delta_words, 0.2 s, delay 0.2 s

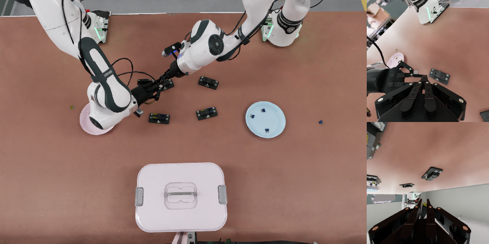R -131 924 536, 61 38 69, -74 -3 67, 16. L -116 907 548, -61 79 12, 62 37 69, 3. Camera 1034, -2 94 35, 100 2 0

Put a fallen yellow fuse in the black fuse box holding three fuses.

R left 1 away 1 tipaway 0 open 13 L right 1 up 1 tipaway 0 close 3
